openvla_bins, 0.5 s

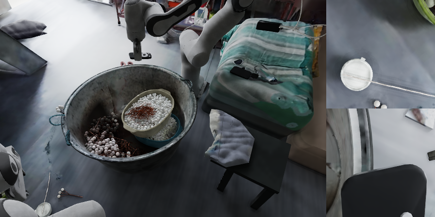R -129 -279 1176, 0 64 77, -10 -76 64, 43. L -534 287 863, 4 66 75, -49 -64 59, 77. Camera 1065, 0 -64 -77

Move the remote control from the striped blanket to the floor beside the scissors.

121 104 181 128 150 154 117 128 128 128 128 128 128 255
